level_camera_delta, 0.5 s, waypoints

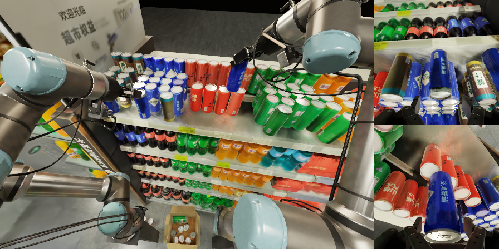R 204 238 535, -36 74 56, -85 0 -53, 73. L -210 327 447, 17 67 72, -97 0 24, 72. Camera 502, 1 75 67, 100 -2 0

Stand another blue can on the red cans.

R534460452499503500499 L500500500500500500501
